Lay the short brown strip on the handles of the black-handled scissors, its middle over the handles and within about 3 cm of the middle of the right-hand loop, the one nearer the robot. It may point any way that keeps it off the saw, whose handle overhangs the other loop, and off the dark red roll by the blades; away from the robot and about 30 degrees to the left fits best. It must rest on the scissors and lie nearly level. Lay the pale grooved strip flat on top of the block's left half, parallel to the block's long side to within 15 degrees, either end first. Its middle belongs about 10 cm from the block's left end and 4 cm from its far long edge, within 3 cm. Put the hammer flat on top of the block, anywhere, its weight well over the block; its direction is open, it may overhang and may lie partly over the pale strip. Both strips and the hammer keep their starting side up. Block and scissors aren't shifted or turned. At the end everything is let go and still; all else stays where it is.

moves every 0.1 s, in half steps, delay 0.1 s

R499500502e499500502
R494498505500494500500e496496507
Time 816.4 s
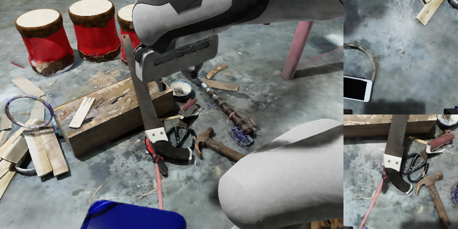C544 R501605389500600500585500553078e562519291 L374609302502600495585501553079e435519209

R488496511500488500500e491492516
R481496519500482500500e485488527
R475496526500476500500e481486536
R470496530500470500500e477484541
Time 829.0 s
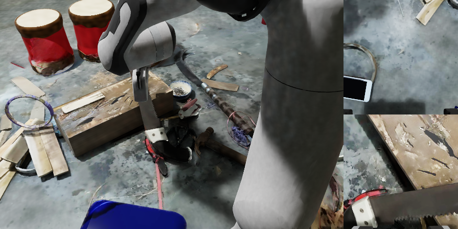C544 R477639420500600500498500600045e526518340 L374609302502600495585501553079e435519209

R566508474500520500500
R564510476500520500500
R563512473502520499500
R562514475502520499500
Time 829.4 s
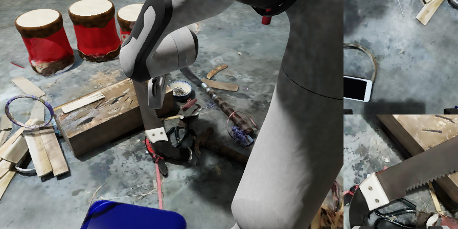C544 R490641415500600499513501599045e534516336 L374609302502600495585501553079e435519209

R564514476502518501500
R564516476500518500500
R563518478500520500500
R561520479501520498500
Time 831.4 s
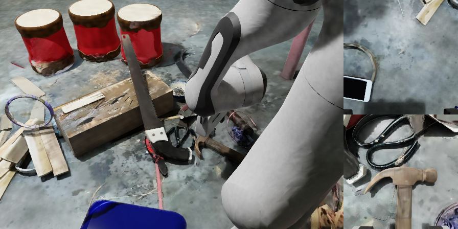C544 R530655399500600500557500582045e548514332 L374609302502600495585501553079e435519209

R509504499
R504502499
hold
hold
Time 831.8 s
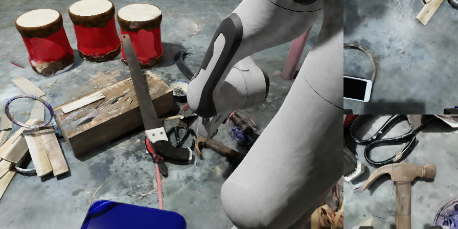C544 R532655399500600500558500582045e547514333 L374609302502600495585501553079e435519209

hold
R496522507501502498500
R490542512
R483558514
R483554516
R486550512
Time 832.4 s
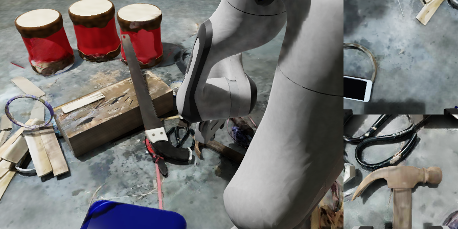C544 R530663400501600500559499581045e537517343 L374609302502600495585501553079e435519209

R490552512
R494554506
R494554505
R497540503
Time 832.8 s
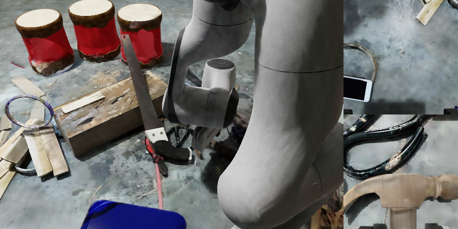C544 R528674402501600500559500581045e528524355 L374609302502600495585501553079e435519209

R497526503
R495508503499500502460
R496502501499500502460
R496500501499500502472
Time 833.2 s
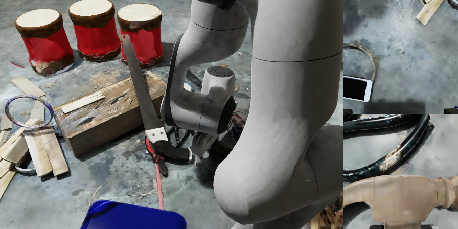C544 R529679402501600500559500581028e528528362 L374609302502600495585501553079e435519209

R496500501499500502475
R496500501500500500474
R496500501500500500474
R496482501
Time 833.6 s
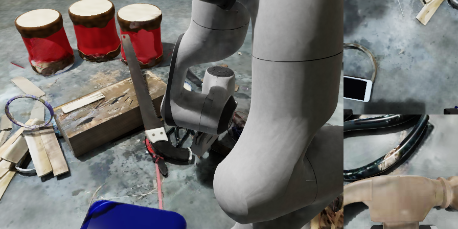C544 R528679402500600500559500581027e528527361 L374609302502600495585501553079e435519209

R498462501
R498424501
R501400498
R502434494
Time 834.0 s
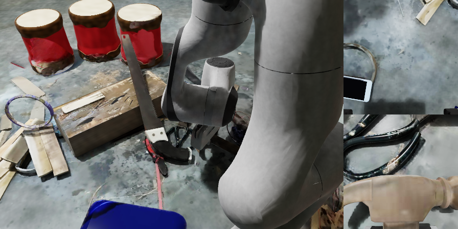C544 R528670403500600500559500581027e528523352 L374609302502600495585501553079e435519209

R504474495e523484467
R506500500
R499502504
R498496506
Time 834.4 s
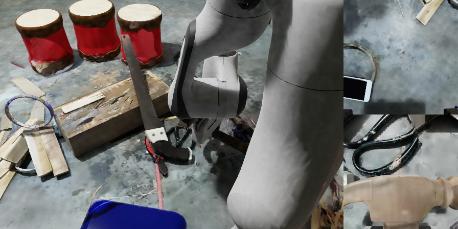C544 R528664402501600499559500581027e533518344 L374609302502600495585501553079e435519209

R501496502
hold
hold
hold
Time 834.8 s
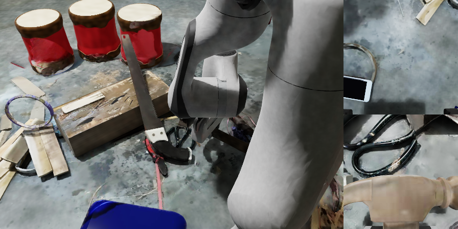C544 R528664402500600500559500581027e533518343 L374609302502600495585501553079e435519209

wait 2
R472464510500512500490
R444426518500524500490
R429412520499526502490e587476435
R444424520498524499490e565486453
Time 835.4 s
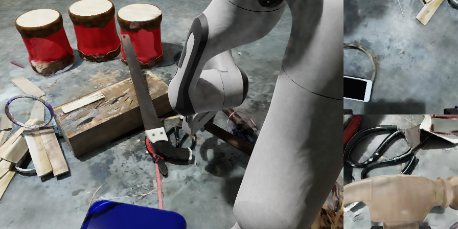C544 R521656404499600501566500575027e539516338 L374609302502600495585501553079e435519209

R452448521499518498490
R446464519499516498490
R442470518499520498490
R446472519498526499490
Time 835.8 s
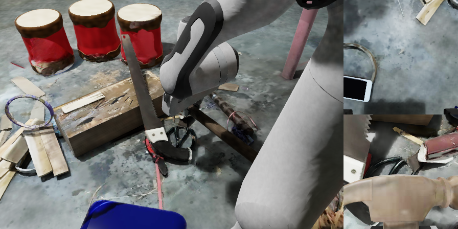C544 R510645408500600500577500564027e546514332 L374609302502600495585501553079e435519209

R452480519498532499490
R455488516500534500490
R456494514499536498490
R456494514500536500490
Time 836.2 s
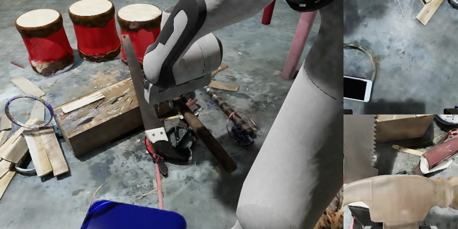C544 R501641411500600500590500544027e542514333 L374609302502600495585501553079e435519209

R455498516498536499490
R455500516500536500490
R454500515498536499490
R454498515498538499490
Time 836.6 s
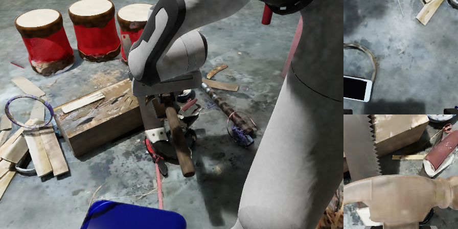C544 R492641414500600500598500518027e536515335 L374609302502600495585501553079e435519209

R455498516498538499490
R455500516501536498490
R454502515500536500490
R454502515498536499490
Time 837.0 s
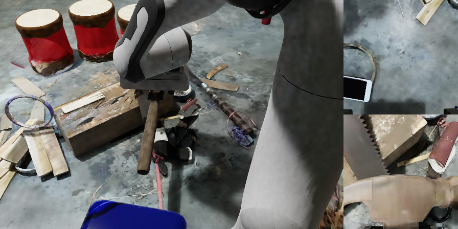C544 R483641417500600501599500490027e530517337 L374609302502600495585501553079e435519209

R455500516498536499490
R454498515498536499490
R452500513500536500490
R454502513498536499490
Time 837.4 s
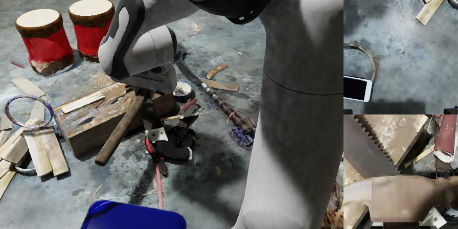C544 R475641420500600500593500463027e524519339 L374609302502600495585501553079e435519209

R456502514498536499490
R454500515498536499490
R454498515500538500490
R454500513500538500490
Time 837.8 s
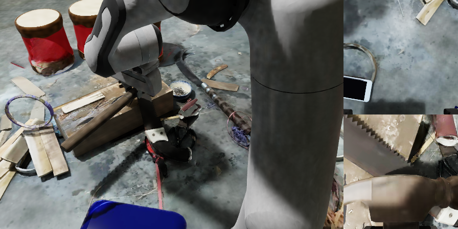C544 R465641423500600500577500436027e516522341 L374609302502600495585501553079e435519209

R456502514498536499490
R455502516498536499490
R453508517498534499490
R452512514500532500490
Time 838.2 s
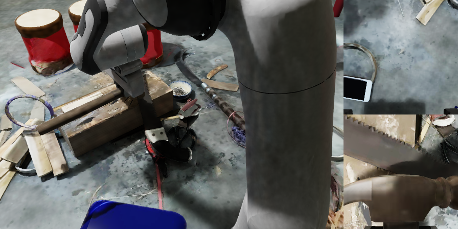C544 R457641425500600500560500420027e511525342 L374609302502600495585501553079e435519209

R459530510498518499490
R468536509
R477538508
R486518506
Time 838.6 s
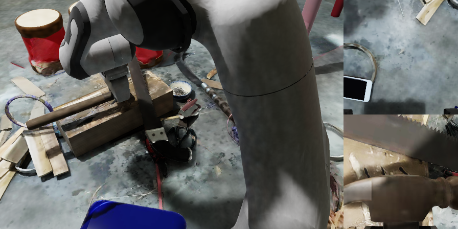C544 R450647427501600500550499414027e503530344 L374609302502600495585501553079e435519209

R491516503
R496518501
R496526501
R496522501
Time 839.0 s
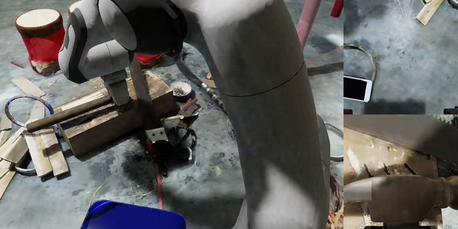C544 R449651428501600500550499414027e501532346 L374609302502600495585501553079e435519209

R494516500
R496514501
R495516503
R496516501
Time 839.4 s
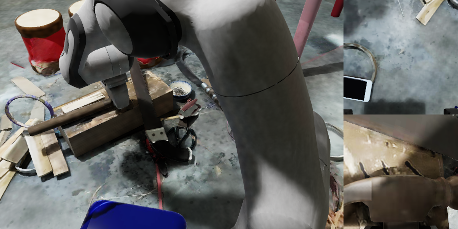C544 R449654428501600500550499414027e499534347 L374609302502600495585501553079e435519209

R496510501
R496504501
R496504501
R496504501
R496504499
R496504499
hold
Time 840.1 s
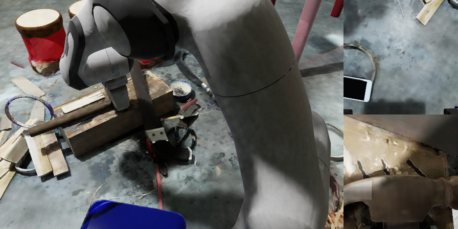C544 R449655428501600500550500414027e498534347 L374609302502600495585501553079e435519209

hold
R498502499499500502520
R498502499500500500520
R498502499500498500520
R502504499
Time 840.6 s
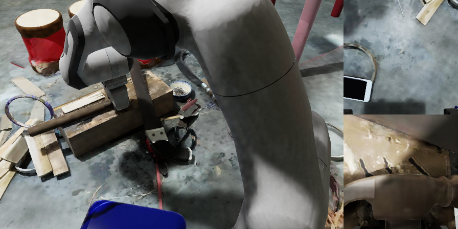C544 R448655428500600500551500414046e498534347 L374609302502600495585501553079e435519209

R504504499
hold
hold
hold
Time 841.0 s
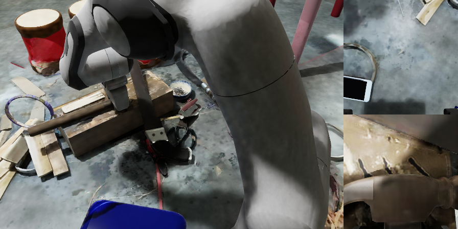C544 R448655428500600500551500414044e500533347 L374609302502600495585501553079e435519209

R501464498
R501428498
R513390500500502500523
R525386501500502500523
R548398506501500498513
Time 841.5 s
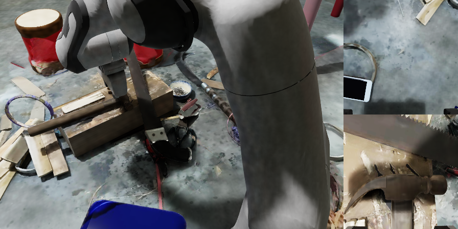C544 R450639428500600500551500414062e506528343 L374609302502600495585501553079e435519209

R563408507
R545450503
R513486498
R490512497
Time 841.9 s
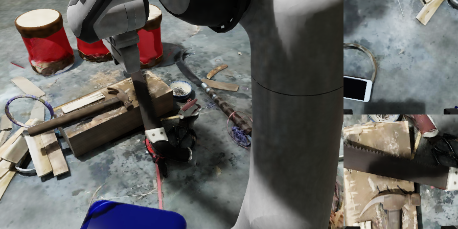C544 R459624430500600500551500414066e518521340 L374609302502600495585501553079e435519209

R493506502
R501496504
hold
hold
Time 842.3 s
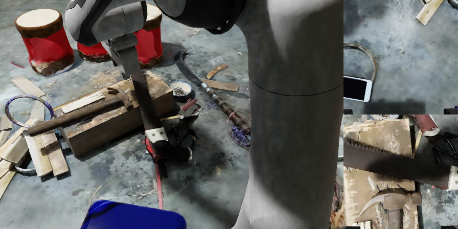C544 R459625430500600500551500414066e517521340 L374609302502600495585501553079e435519209

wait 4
Re500500500
R503502505500498500500e499500502
R508502509500494500500e499502504
R512504516500490500500e498504508
R513506519501486498500e497504510
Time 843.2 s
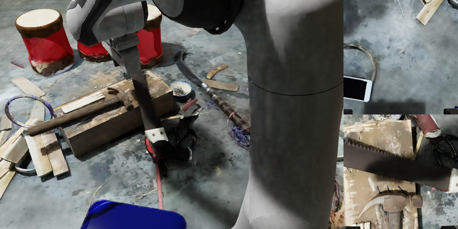C544 R459625431501600500554500416066e517521340 L374609302502600495585501553079e435519209

R516510524501482498500e496506513
R519510527501480498500e496506513
R524510530502478499500e497506516
R528512532502474499500e499506516
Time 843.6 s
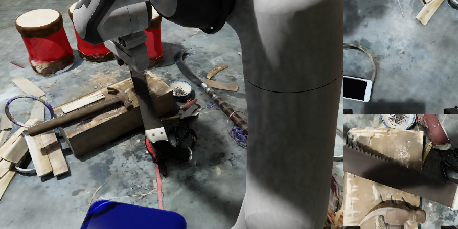C544 R463627436502600501565500424066e516523343 L374609302502600495585501553079e435519209

R531516535501472496500e498508520
R534516538499470496500e497510524
R536516540501466496500e498512527
R538518539499466496500e503510526
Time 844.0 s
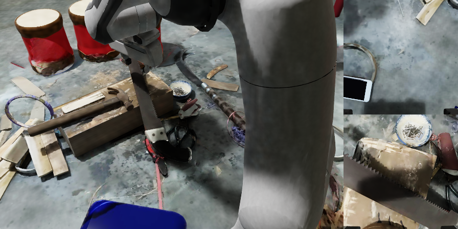C544 R470630443503600502580499440066e515524347 L374609302502600495585501553079e435519209

R542522540499464496500e504512528
R545522543499462496500e503514532
R547522544499462498500e505514531
R550524541499460498500e509514532
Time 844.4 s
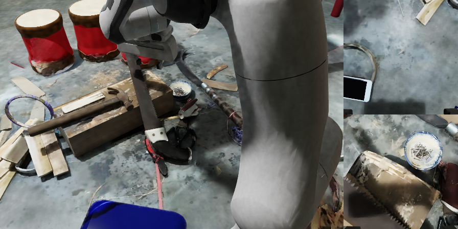C544 R479635452506600503593496464066e516527353 L374609302502600495585501553079e435519209

R552526541497460497500e510516535
R554528542497458497500e512516535
R557528540497458497500e514518536
R559528539496458499500e519518535
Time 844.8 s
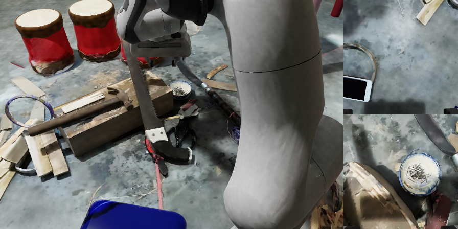C544 R490641460507600502600493494066e518530360 L374609302502600495585501553079e435519209

R560528535496458499500e520516536
R560528535496458499500e522518536
R561530533496458499500e525518535
R561530531496458501500e527520533
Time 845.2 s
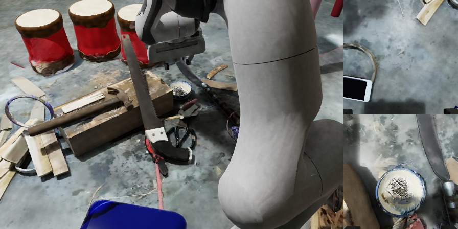C544 R503647467507600502596492526066e522534367 L374609302502600495585501553079e435519209

R562528529496458501500e528518532
R561528527496460501500e530518530
R558528524498460501500e531518528
R558528524497462503500e534518527
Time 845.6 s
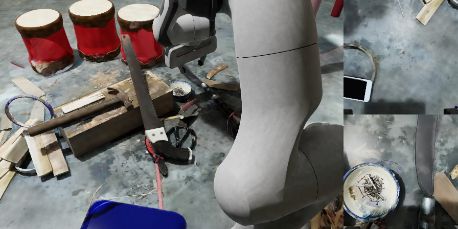C544 R516653473507600500584494554066e527538374 L374609302502600495585501553079e435519209

R559526520497464503500e534518525
R557524519497464503500e533518523
R554524516499466502500e533516521
R550524513499468504500e532516518
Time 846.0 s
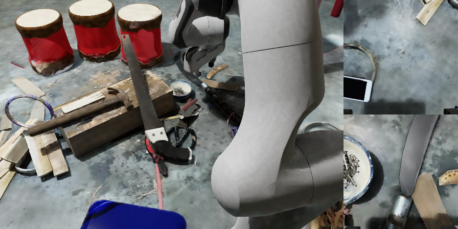C544 R529659477505600500566497575066e534542379 L374609302502600495585501553079e435519209

R546522512499470504500e533516516
R545518512499472504500e531514516
R541516510499474502500e529512513
R538516507499478502500e526512510
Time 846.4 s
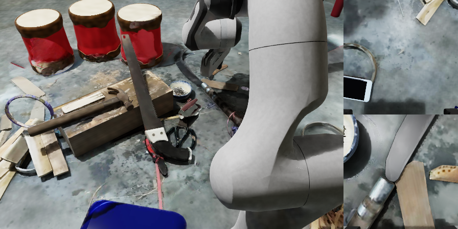C544 R540664479502600499546500589066e541545383 L374609302502600495585501553079e435519209

R533514508501480502500e524510510
R529510507501482502500e521508506
R524508505499486502500e517506505
R518506503499488502500e515506505
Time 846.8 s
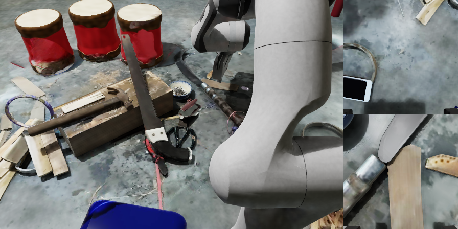C544 R546667480501600500535500594066e544547384 L374609302502600495585501553079e435519209

R511504504499492502500e511504504
R506500502e506500500
R502498501e502500501
hold
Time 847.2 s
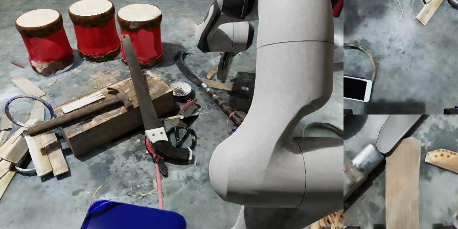C544 R548667481500600500531500595066e546548385 L374609302502600495585501553079e435519209

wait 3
R493520504
R484540510
R483558514
R488556513
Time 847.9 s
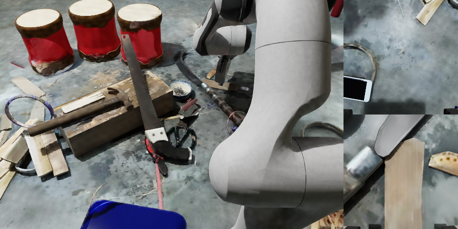C544 R546673481499600499531501595066e546551387 L374609302502600495585501553079e435519209

R496536505
R499522504
R499512502
R499510502
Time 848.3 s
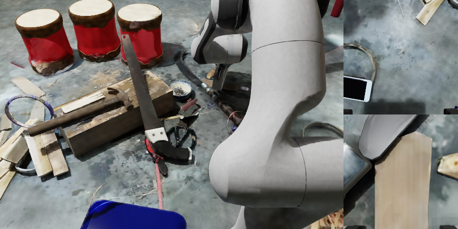C544 R545680482499600499531501595066e545556390 L374609302502600495585501553079e435519209

R501506502501502498460
R501500502501502498460
R499498502501500498460
R499500502500500500460
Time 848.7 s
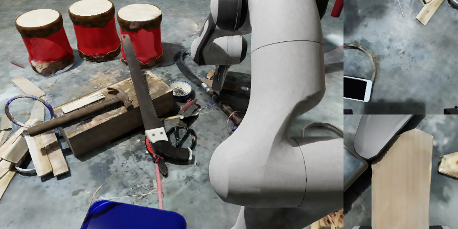C544 R545681482500600499532501595045e545557390 L374609302502600495585501553079e435519209

R500500500500500500460
R502500501500500500460
R502494501498500493490
R504488499496500486490
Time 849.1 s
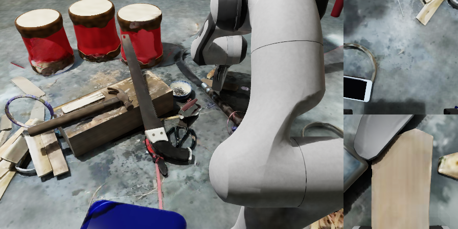C544 R545681482500600499531500595045e545557390 L374609302502600495585501553079e435519209

R507486498496500484490
R512488495496500486490
R526494491498500493490
R528496490
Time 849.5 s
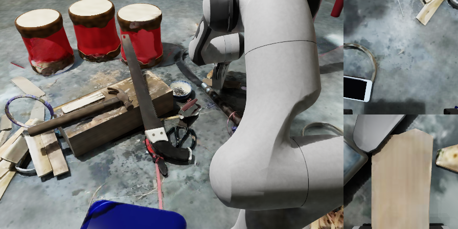C544 R547679482510599497531500595045e541556390 L374609302502600495585501553079e435519209

R524494489
R522494490
R512480493502500507490
R507468496505500512490
